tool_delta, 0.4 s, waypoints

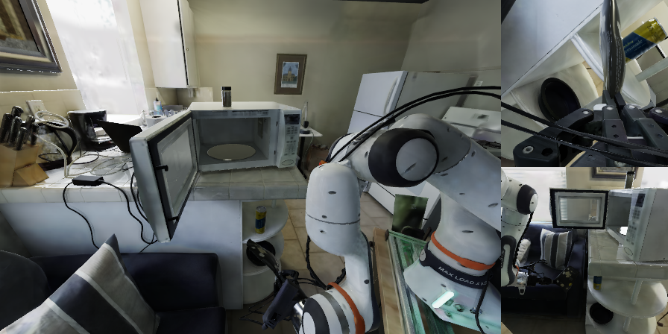R 114 656 460, -30 26 92, 56 -73 39, 3. Camera 982, 1 41 91, 100 -2 0

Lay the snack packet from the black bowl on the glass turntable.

R572584465493499544497
